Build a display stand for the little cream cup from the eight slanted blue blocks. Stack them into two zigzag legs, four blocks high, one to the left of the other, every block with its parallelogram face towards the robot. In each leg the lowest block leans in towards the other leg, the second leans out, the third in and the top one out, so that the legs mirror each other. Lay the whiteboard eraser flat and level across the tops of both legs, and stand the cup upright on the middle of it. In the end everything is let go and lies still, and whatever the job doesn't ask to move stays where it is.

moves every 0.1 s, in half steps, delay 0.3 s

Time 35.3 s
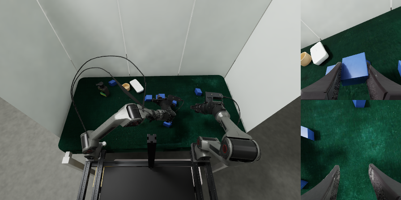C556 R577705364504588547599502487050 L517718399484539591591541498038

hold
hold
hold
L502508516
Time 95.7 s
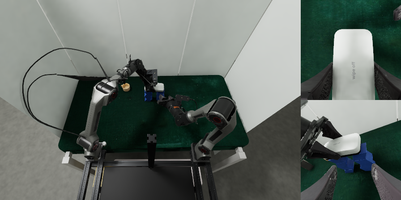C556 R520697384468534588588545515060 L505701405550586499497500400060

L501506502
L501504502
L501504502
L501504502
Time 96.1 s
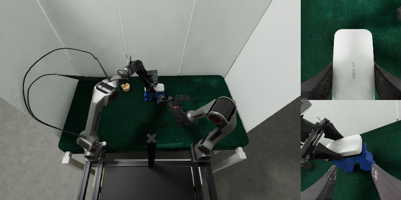C556 R520697384468534588588545515060 L505703405551586499497500400060

L501504502500498500526
L501500502500498500526
L502500499500498500517
hold
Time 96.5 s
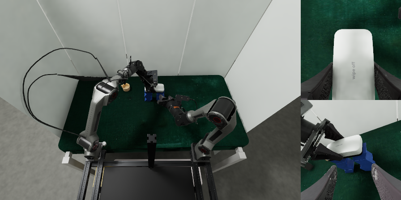C556 R520697384468534588588545515060 L505704405551586499498500400064

hold
hold
hold
hold
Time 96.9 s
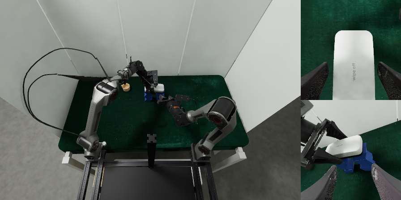C556 R520697384468534588588545515060 L505704405551586500498501400085

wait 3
L492486501
L485476501
L472456500
L461442499502500499500
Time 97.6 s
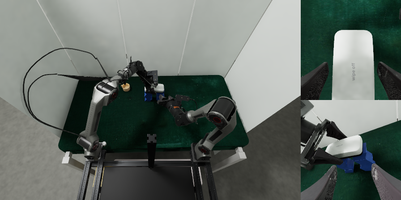C556 R520697384468534588588545515060 L505704405551586500499501400085

L444420504506486498500
L431402511511472496500
L420398521506446500500
L414402534503424501500
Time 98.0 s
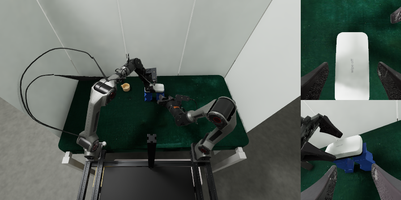C556 R520697384468534588588545515060 L503696405552585502500502400085

L412418545496406500500
L411432548490400497500
L412460550486396497500
L411480548483394495500
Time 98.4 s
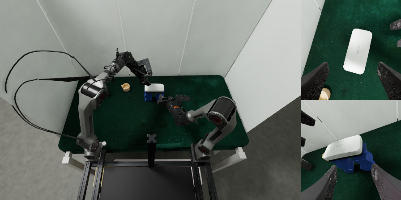C556 R520697384468534588588545515060 L492679407550584519529505404085

L414512549482394496500
L414534549479394495500
L414566549478396498500
L414590549479396501500
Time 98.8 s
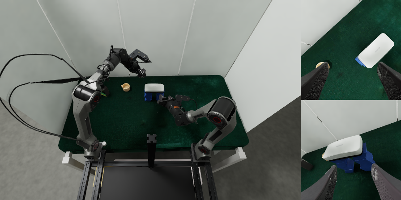C556 R520697384468534588588545515060 L480672413534586537577497436085

L414622549479398506500
L414640549482400509500
L421644546488414509500
L429640544493426509500
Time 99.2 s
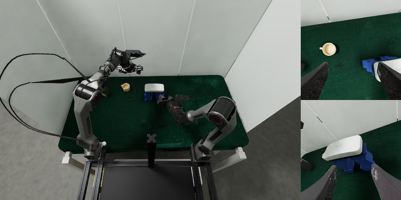C556 R520697384468534588588545515060 L468681419513591539599491490085

L444620538496448508500
L455602534500464506500
L467574527502482506500
L476554522502490506500
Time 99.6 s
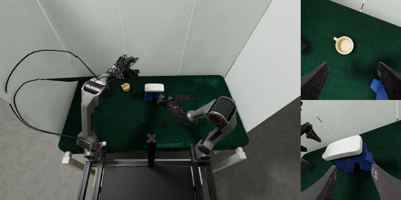C556 R520697384468534588588545515060 L457704425491594532593496537085

L482532515502496506500
L485516510
L486510507
L486508507
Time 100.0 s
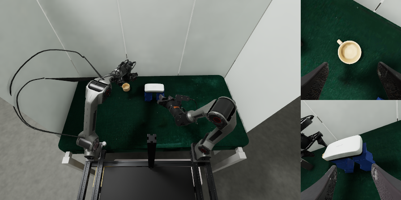C556 R520697384468534588588545515060 L454715428486594531588498548085

L485508506
L487508505
L489508504
L493506503
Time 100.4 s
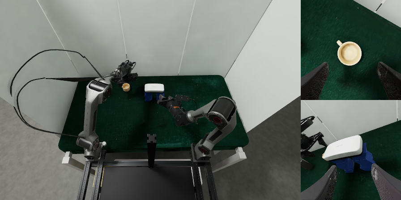C556 R520697384468534588588545515060 L454716428485594531587498549085

L494504502
hold
hold
hold
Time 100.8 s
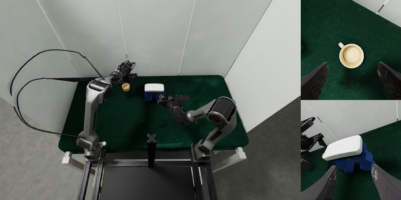C556 R520697384468534588588545515060 L452717429484594531587499549085

hold
L499520503
L498542505
L495562508
L493572511497500499500
L494564513
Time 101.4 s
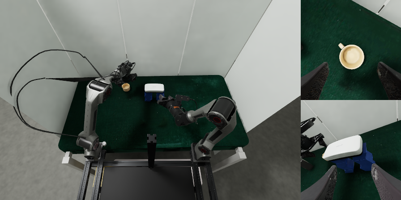C556 R520697384468534588588545515060 L452718429484594531587499548085

L494552513
L496534512502500499487
L498524511502500499487
L499510509502500499493
